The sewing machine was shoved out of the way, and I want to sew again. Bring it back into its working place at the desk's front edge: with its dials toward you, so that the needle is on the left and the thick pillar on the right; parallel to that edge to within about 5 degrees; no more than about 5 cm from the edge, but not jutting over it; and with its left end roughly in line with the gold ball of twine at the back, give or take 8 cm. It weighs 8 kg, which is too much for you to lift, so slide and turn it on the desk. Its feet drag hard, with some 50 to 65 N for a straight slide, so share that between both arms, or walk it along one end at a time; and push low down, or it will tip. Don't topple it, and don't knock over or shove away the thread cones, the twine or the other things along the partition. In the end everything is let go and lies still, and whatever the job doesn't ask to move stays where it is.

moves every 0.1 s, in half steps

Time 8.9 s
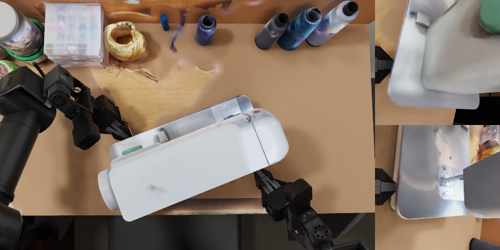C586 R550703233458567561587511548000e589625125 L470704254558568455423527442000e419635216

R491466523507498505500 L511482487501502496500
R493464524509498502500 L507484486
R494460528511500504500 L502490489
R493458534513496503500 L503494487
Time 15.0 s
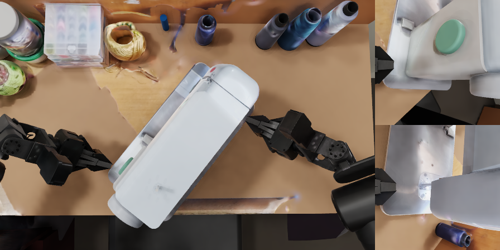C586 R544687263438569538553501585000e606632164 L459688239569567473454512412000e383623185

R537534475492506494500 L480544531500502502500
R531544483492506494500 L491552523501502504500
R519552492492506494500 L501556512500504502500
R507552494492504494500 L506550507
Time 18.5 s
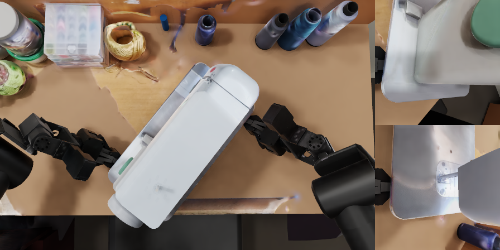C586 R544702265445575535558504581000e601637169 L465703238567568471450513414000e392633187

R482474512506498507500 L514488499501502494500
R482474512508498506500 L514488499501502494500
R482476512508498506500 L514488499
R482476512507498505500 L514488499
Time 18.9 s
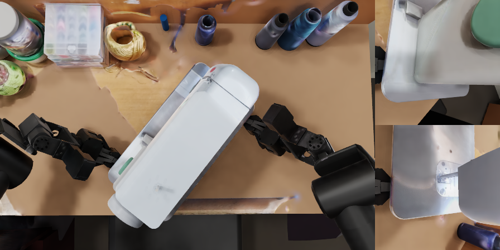C586 R544702265445575536558504581000e601637169 L465703238568568471450513414000e393633187

R482474512507498505500 L514488499
R482474512507496505500 L514488499
R482476512508496506500 L514488499
R482476512508496506500 L514488499
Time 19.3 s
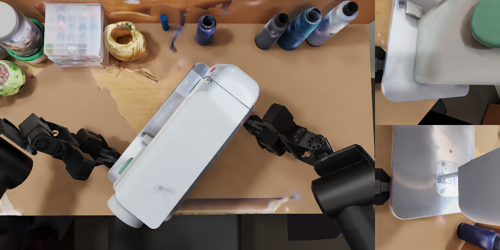C586 R544702265445575536558504581000e601637169 L465703238568568471450513414000e393633187

R482474512505498505500 L514488499
R482474512505498505500 L514488499
R482474512507496505500 L514488499
R482476512508496506500 L514488499
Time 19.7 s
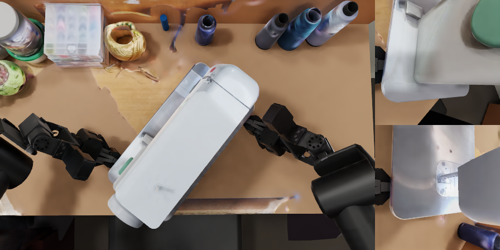C586 R544702265445576535558504581000e601637169 L465703238568568471450513414000e393633187

R482476512508496506500 L514488499
R482474512507498505500 L514488499
R482474512507498505500 L514488499
R482474512508496506500 L514488499
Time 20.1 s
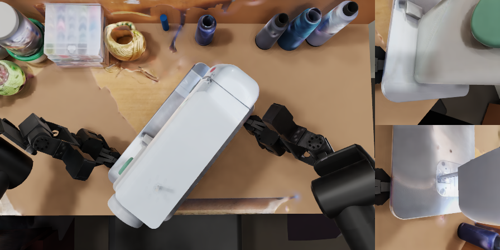C586 R544702265445576536558504581000e601637169 L465703238568568471450513414000e393633187

R482476512508496506500 L514488499
R482476512507496505500 L514488499
R482474512507498505500 L514488499
R482474512507498505500 L514488499
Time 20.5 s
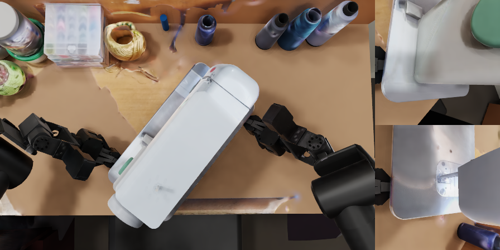C586 R544702265445575536558504581000e601637169 L465703238568568471450513414000e392633187

R482474512508496506500 L514488499
R482474512506496507500 L514488499
R481464517508496506500 L518474498503502493500
R478454519510496506500 L524462499503504493500
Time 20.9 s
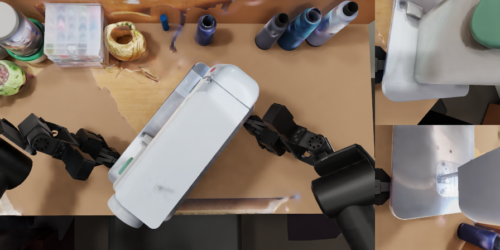C586 R544702265445576535558505581000e601637169 L465703239567569471451512414000e392632187

R475456524510494506500 L529464491503502493500
R474458528512492506500 L540464485502500489500
R469458536513488505500 L540468477500498490500
R467460536513484505500 L545470471500496490500
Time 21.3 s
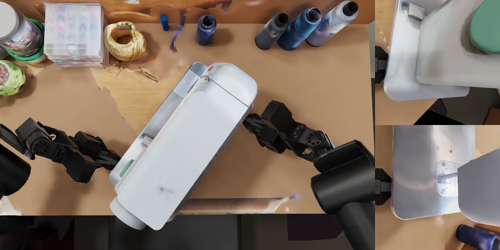C586 R543701266445576533555504583000e601637172 L465702237566570474455510411000e390631184

R468460538516484507500 L546468467499496488500
R468460538516484507500 L548468467499496488500
R466460538513484505500 L558462465499492486500e491496471
R462460541515484505500 L555466455497494486500
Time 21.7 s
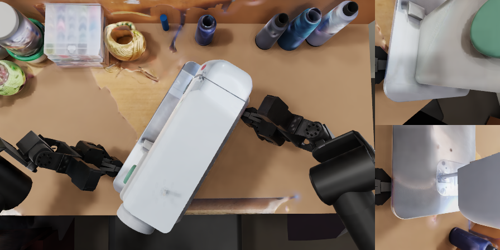C586 R542701270443576531549501587000e602636176 L466703233567570477461508408000e387629180

R463462537516482507500 L552466460497496488500
R461462535516482507500 L566458456497490486500e491494469
R461460535514484507500 L560466450495496487500
R459460536514484507500 L595446431496490480500e490494457
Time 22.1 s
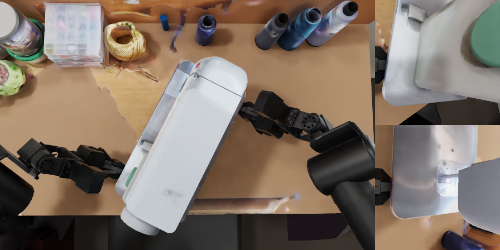C586 R540701274442576529541497591000e601636181 L469702230568571483469506405000e386629177

R458460534514484507500 L571464435495496487500
R457466528512484508500 L556466459495496487500
R440458536514478509500e484506536 L558460468497492488500e500500480
R447462537514482507500 L559464460495494489500
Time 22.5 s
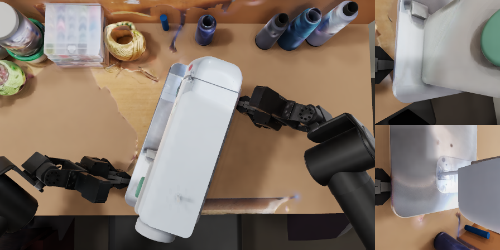C586 R538702277441576526534495594000e600636185 L471703226569571484475503403000e385628173

R450460532514482509500 L590450445495490485500e504504470
R451460527514482509500 L572462447495496487500
R435452537517474511500e482504539 L613442427494490481500e508508463
R440458534514480509500 L583460432490496484500
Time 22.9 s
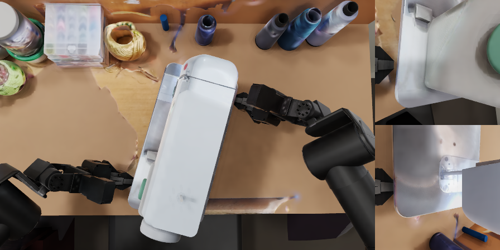C586 R537702279440576524529492595000e599636188 L472704226567573489482502402000e385628171

R426448535515478513500e479506535 L612440424491496477500e511512467
R440456532515486511500 L587456429492502481500
R451460519513490511500 L615438421492502475500e516516472
R451462517512488510500 L589456431491502479500
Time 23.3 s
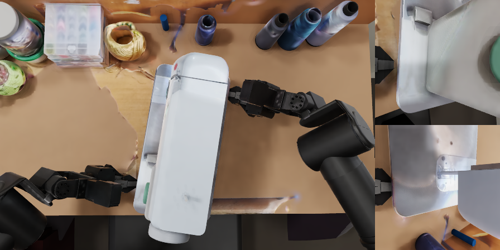C586 R533701283438575524523489597000e597637192 L475704224567574493488501401000e385628169

R454464514510488510500 L619434420492504473500e519518473
R451462517510488510500 L587456431491504479500
R454462512510490510500 L635432406489506470500e522522470
R452462515513488511500 L591454428489504478500
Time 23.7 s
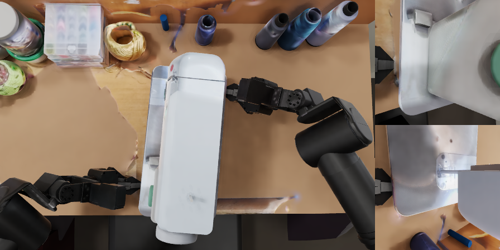C586 R531701284438575523520486597000e596637194 L477704223567574495492500400000e386629167

R455464510508490510500 L624434415489506470500e521520477
R457464510508492510500 L584456436491506479500
R459466507508492510500 L631432409489510468500e524522478
R455466508508490510500 L589456433491506477500
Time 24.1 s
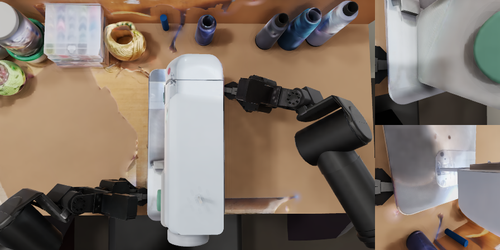C586 R531701286437574524518484597000e596637194 L483703217569572493493496400000e388631164

R453468509508488510500 L584444456497504478500e514512491
R453468511508488510500 L575454459496502482500e513510493
R453468511508488510500 L602436451497502476500e518516490
R454468506508490510500 L573452461498506480500
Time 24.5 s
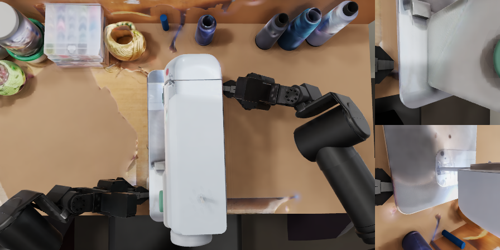C586 R530701287436574523515483597000e595637196 L483704217567574494496496400000e389631164

R454466504508492510500 L617426445496506472500e524520486
R454466504508490510500 L582452455496502480500
R455468502506490509500 L612430444496504472500e522520489
R455468502507490511500 L574452457496506480500e512510497
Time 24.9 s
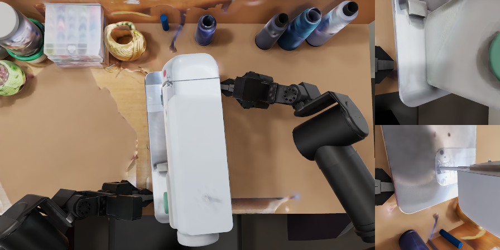C586 R529700288436574523514481597000e594637197 L485704216568573495498495400000e390632162

R459468501507492511500 L607430447496506472500e516514496
R459470499504492509500 L571454461498506480500
R459470499504492509500 L556448485502506481500e506506499
R500500500500500500500 L500500500500500500500
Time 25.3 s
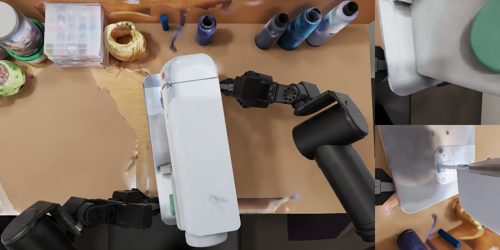C586 R528700288436573523513481597000e594637197 L490703211570571493498492400000e391633162

L500500500
R494496499 L506496499
R496496499 L506496499
R496496499 L506494501
R496496499 L506494501
R496496499 L506494501
R496496499 L506496501
R496496499 L504496499
R496496499 L504494499
R496496499 L504494501
R496498501 L504496501
R479484505508488506500 L517472504498494490500
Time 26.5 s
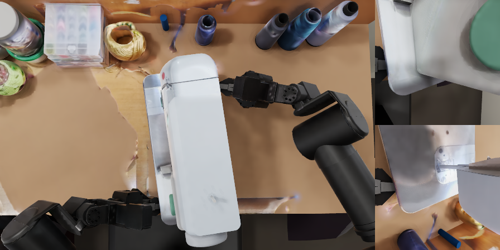C586 R528700288435573523512480597000e594637197 L490703211570571493498492400000e391633162

R459468509515478511500 L532450507496490482500
R457470510512482510500 L536454506498492484500
R455472510510488508500 L540458503501496485500
R447472512510488508500 L547460498501494485500
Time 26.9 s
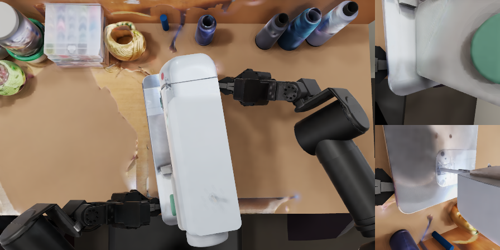C586 R527700289434572521505477597000e593636199 L491702211571570495505487401000e392633160

R441472511512486510500 L550460493499494486500
R437470510513484511500 L551458491499494486500
R436472508511484512500 L552456492498494484500
R438472508510484510500 L552458492496494484500
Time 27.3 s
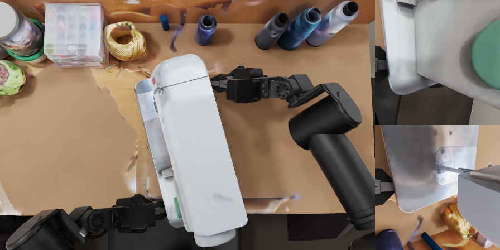C586 R522700290431570519499472596000e590637203 L494702208572569496511483402000e394635157

R440470507510484510500 L554458494496494484500
R441472509510484510500 L552458494498494484500
R438472514510484510500 L567452495496490482500e532520480
R438470506511484512500 L574446494495492479500e536522480
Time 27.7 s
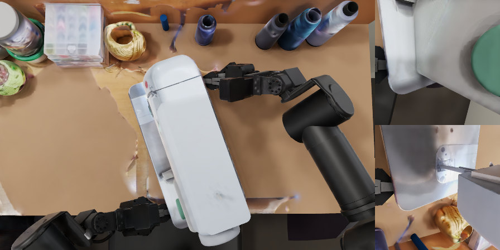C586 R517700292429569517493469595000e587637206 L497702207573568497516479403000e396636155

R436466496513484513500e478506511 L569454495496492480500
R433470495513482511500 L556454502498494482500
R416466492515478513500e467506518 L562450511496492480500e535522490
R416472498511480512500 L559454509498492482500
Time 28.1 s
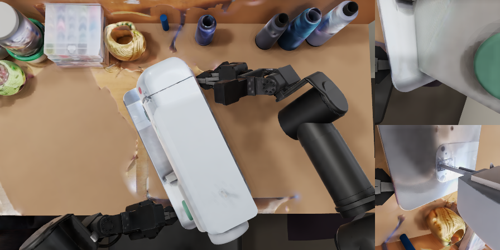C586 R512700292427566515487464592000e584637209 L501702205574567497519475405000e399638153

R421470505509482512500 L577444515495488479500e546526488
R434472509509484512500 L581444513499490476500e546524484
R442472505510484510500 L574450508499490478500
R440472499510484510500 L622428512497482468500e572536474
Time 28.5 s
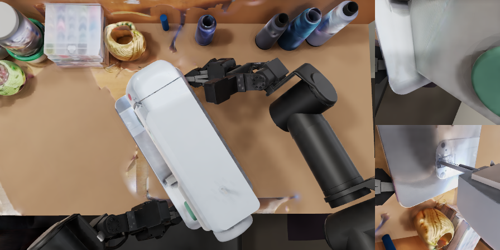C586 R505700293424564512480460590000e578636214 L503703205575566499524471407000e403640151

R437472494509484512500 L591448496497488476500
R439474493509484512500 L607436511498484472500e566530475
R439476493508482510500 L596436509496488472500e559524481
R424472482511476514500e461494527 L611436512493482471500e575530477
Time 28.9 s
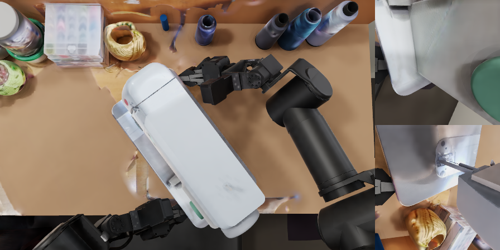C586 R501700293422562509475457587000e575635217 L503704207575566501527471408000e405641150

R500500500500500500500 L500500500500500500500
R500500500500500500500 L500500500500500500500
R500500508 L478510495501504506500
R500506508 L471518498500502508500
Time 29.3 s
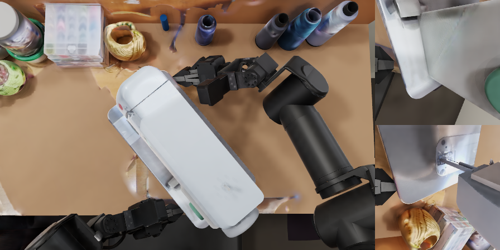C586 R499699294421561508474456586000e573634218 L501704207574567501526473407000e402639151

R503504505e495498505 L493508497
R504506501 L493508497
R504506501 L493508497
R504506501 L493506497
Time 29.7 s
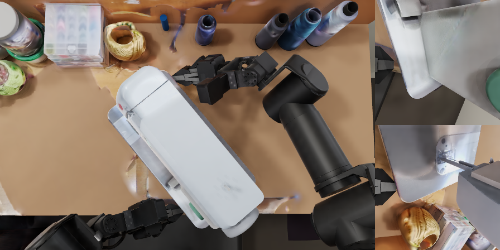C586 R499699294421561508474456586000e572634219 L501704207574567501526473407000e402639151

R504506501 L494506499
R504504501 L496504501
R504502501 L496502501
R504502501
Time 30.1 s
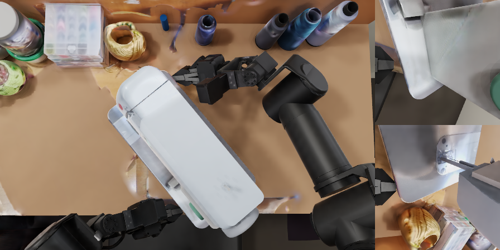C586 R499699294421561508474456586000e572634219 L501705206573568501526472408000e401639151

hold
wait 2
R533504501494508499500 L476494501506506499500
R562508501485516499500 L449490503512514499500
R547508498490512500500 L459496501509510502500
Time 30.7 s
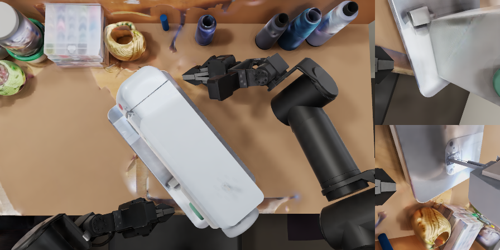C586 R507700294422562509479461590000e577635216 L495704207573568500521477405000e396635152

R540504485492510500500 L463496510508508500500
R551500472486514501500 L455490518512514497500
R568506466484518500500 L440496526513514501500
R557506454485518499500 L446498535513514501500
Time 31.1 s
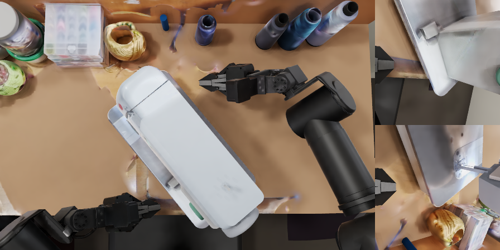C586 R518700290424563512490470595000e586636207 L486702211574567498511485402000e390630156

R547502444486518501500 L452498544515514501500
R544502441484516502500 L454498549515514501500
R546502438484516502500 L456500551515516501500
R544500439484518500500 L457502555515516501500
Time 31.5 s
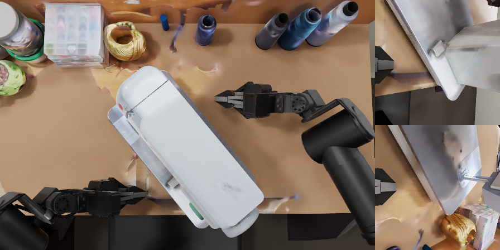C586 R528701278425565515503481598000e597636194 L477701219574567496500495400000e386628161

R543502437484518500500 L459502554515514501500
R541500437486516501500 L459502556515514501500
R544502439484516500500e533486435 L459500554515514501500
R544502439484518500500e531484436 L457500555515514501500
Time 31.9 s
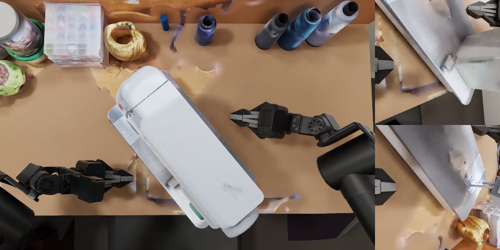C586 R537701267427566517516492598000e605632182 L469701230573568495488505401000e385628168

R543500437484518502500 L457500555515514501500
R545504437484516500500 L459502556515514501500
R546504438484518500500 L463500553514514499500e513514530
R544502439484518500500 L463500553514514499500
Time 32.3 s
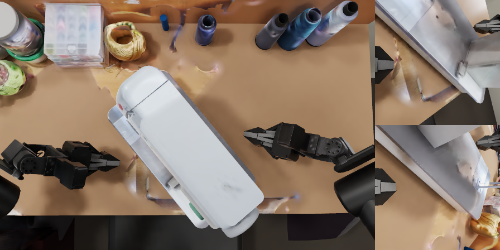C586 R546701255429568519529504596000e612626171 L461701240573568493477515404000e387629174

R545502437484516500500 L459500556515514501500
R545502437484516500500 L459500556515514501500
R545504437483518498500 L463500553514514499500
R543504437484518500500 L465500553514514499500
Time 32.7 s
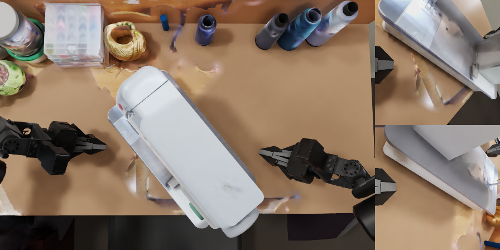C586 R555701243432571520541514590000e618618161 L452701250572569492466525409000e390631183

R543502435484516500500e511464448 L465500555514514499500
R525504429484518500500e506468445 L477500561514514499500
R504502425482520500500 L487500569515514501500
R495502423482516500500 L493500567514514499500
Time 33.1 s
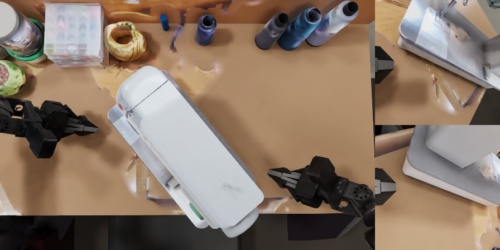C586 R560701229435573520552524582000e619611152 L448701262571570491456534417000e397633196

R476500440488512501500 L507500560510510500500
R461502453492510502500 L522502550506506501500
R457500463494506501500 L527498539506506499500
R464500469494504501500 L520500532504504499500
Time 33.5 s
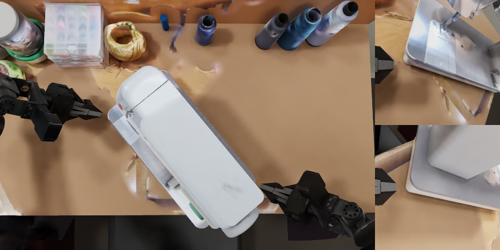C586 R554702221437575520557528577000e618610147 L451702271571570491452538421000e405633208

R470500474e487508480 L516500525504504499500
R475502479e488508482 L517500519
R478500482 L514500515
R483500487 L513500511
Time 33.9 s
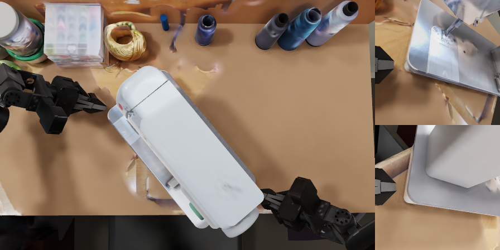C586 R550702218437575520558529576000e616611144 L453702274571570491451539422000e409632213

R485502489 L510498510
R485502489 L510500508
R486500491 L510500508
R486500491 L510500508
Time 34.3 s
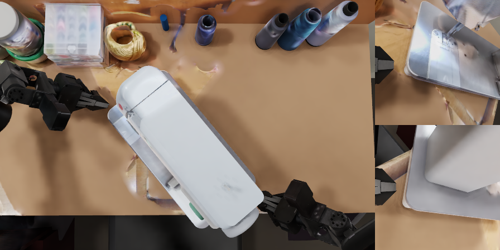C586 R548702216436575520558529576000e616611144 L455702276571570491451539422000e411631215

R488500490 L510500508
R490500492 L507500505
R492500494 L504498501
R495502495
